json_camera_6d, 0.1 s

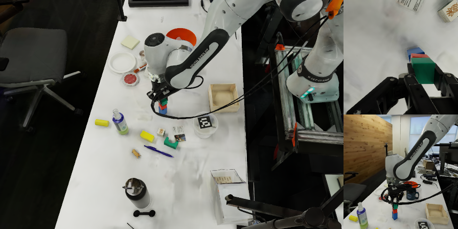R -39 -66 1099, 6 54 84, -83 49 -26, 29. Camera 1056, 1 -47 -88
{"arm": {"position": [-0.039, -0.066, 1.099], "rotation": [0.552, 0.686, -0.474, -0.832, 0.491, -0.259], "gripper": 0.029}}

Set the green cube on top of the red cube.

{"arm": {"position": [-0.042, -0.063, 1.105], "rotation": [0.553, 0.687, -0.471, -0.832, 0.488, -0.263], "gripper": 0.000}}
